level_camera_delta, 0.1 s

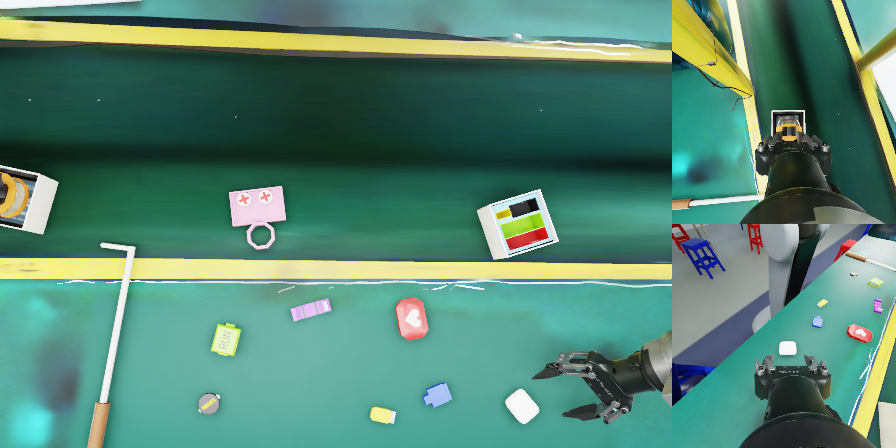R 397 812 -169, -45 82 -36, -63 0 78, 72. L -470 771 147, -21 98 6, 21 -2 98, 33. Camera 868, 6 99 13, 100 -6 0

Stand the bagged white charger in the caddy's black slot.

R500500500500500500501 L499517500500500501467
